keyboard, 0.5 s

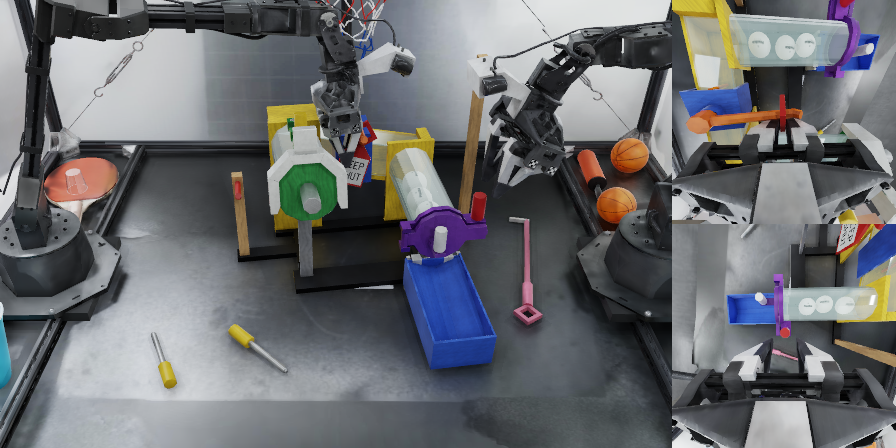R 220 537 837, -42 90 -6, -14 0 99, 38. L 14 548 923, 14 98 -12, 13 -14 -98, 6. Camera 729, 0 59 81, 100 0 0

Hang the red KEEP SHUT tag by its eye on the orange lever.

L> z18
